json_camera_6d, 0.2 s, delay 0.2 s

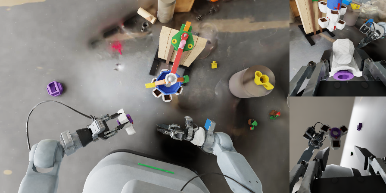R 65 141 769, -97 -24 -2, 3 -21 98, 56. L -84 90 698, 82 -35 44, 50 82 -28, 40. Camera 967, -5 -7 -100
{"right": {"position": [0.065, 0.141, 0.769], "rotation": [0.240, -0.949, -0.205, 0.026, -0.205, 0.978], "gripper": 0.056}, "left": {"position": [-0.084, 0.090, 0.698], "rotation": [0.265, -0.455, -0.850, 0.500, 0.819, -0.282], "gripper": 0.040}}

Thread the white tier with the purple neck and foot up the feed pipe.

{"right": {"position": [0.058, 0.143, 0.774], "rotation": [0.233, -0.955, -0.182, 0.018, -0.183, 0.983], "gripper": 0.056}, "left": {"position": [-0.056, 0.087, 0.712], "rotation": [0.138, -0.449, -0.883, 0.510, 0.797, -0.325], "gripper": 0.000}}
